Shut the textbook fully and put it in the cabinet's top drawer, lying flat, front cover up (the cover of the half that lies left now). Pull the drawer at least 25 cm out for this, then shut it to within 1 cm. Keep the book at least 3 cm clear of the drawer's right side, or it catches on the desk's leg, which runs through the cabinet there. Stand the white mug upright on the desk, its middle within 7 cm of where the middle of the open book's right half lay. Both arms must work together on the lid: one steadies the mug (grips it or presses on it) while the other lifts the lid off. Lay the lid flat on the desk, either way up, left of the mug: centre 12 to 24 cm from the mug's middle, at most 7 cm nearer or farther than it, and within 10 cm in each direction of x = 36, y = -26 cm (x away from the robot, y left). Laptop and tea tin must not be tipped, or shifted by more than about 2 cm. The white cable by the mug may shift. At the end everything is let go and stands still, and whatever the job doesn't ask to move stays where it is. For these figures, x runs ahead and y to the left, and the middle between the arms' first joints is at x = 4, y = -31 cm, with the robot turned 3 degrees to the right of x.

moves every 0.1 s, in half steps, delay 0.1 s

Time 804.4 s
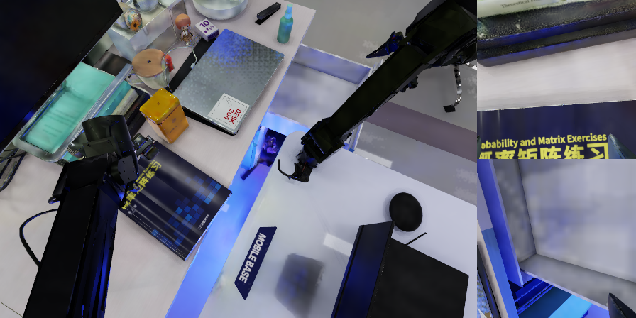C570 R594638374443573537561568459088 L424638296461587529560501580086

R454464508504516503500 L477538530496496493500
R445450510505516504500 L472548537495494491500
R465468511505512504500 L484538522494496492500
R463472508503512505500 L492536506495498491500
R454466506504514503500 L497538504495500491500
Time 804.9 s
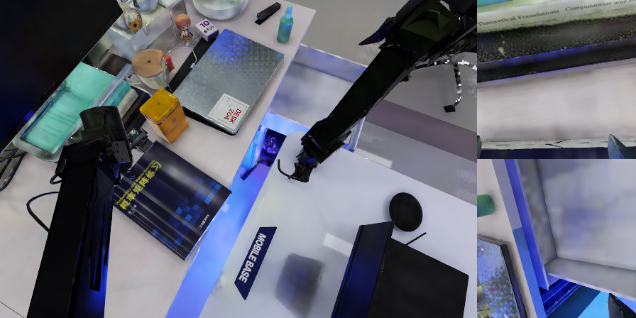C570 R584629375446572544555569454088 L418645301463589525557501582086

R442452510506516504500 L501546506495500491500
R464470509504512503500 L502536504496500493500
R462476506503510505500 L503534501496500493500
R449474501503510505500 L503536501496500493500
R434464503505512506500 L504546498495500491500
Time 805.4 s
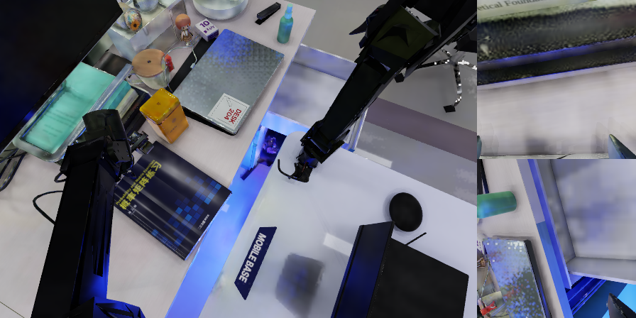C570 R573620375449571549550571450088 L418652302466591522556501583086

R460478505505508504500 L504534498498500492500
R462484504505508504500 L525522496496504488500
R448482500505506504500 L549520491492508484500
R432472499506506504500 L567522486487510480500
R457484504505506504500 L562522486488510481500
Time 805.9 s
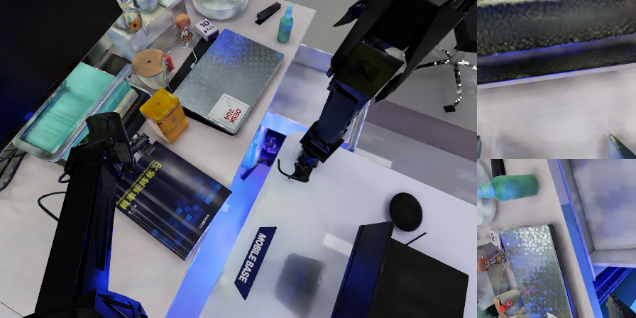C570 R559614374451569553546573449088 L419655302468592521555500583086

R459488503505506504500 L570522484491514482500
R445486499505506504500 L575524480491514482500
R433478496506506504500 L583528478491516482500
R458488501504504503500 L570528482489514483500
R461490502502506504500 L561530482489512483500
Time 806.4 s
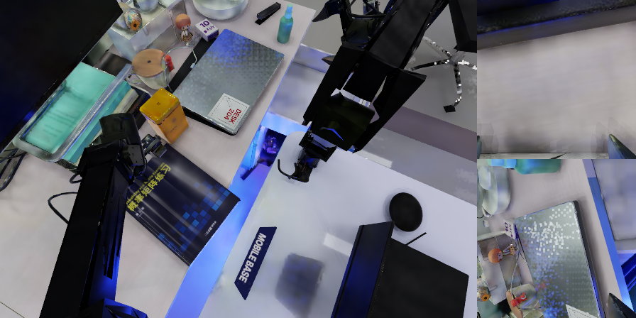C570 R545609372451566557543575450088 L427654301471593523560499580086

R448488500502506504500 L554530479489510483500
R436480497504506503500 L558530477490510485500
R462488504504506503500 L554532479489510483500
R463490503504506503500 L546532481489508483500
R449488497 L540532482489506483500
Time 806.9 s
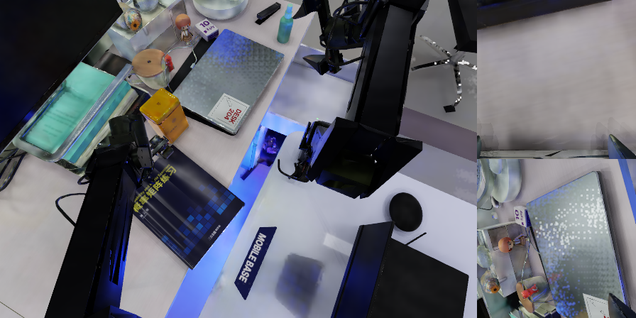C570 R532606369451564559540577450088 L431654301471593524562499579086

R437482492505502502500 L540532482489506483500
R440482488505500502500 L529516483493506490500
R440486484504496503500 L519500484495504496500
R444488484504494503500 L511488486497502499500
R447490476505488502500 L500476487502500504500
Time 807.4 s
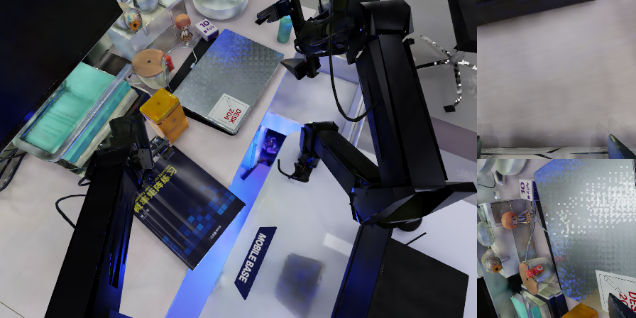C570 R517603363447563557543578454088 L432653300471593524562499578086

R446490469505484502500 L493466486506498508500
R448492468505482502500 L484460490511498512500
R450494467505480502500 L487450480516498514500
R448494464506480504500 L493444465520500512500
R447492462505478504500 L495438460522500511500
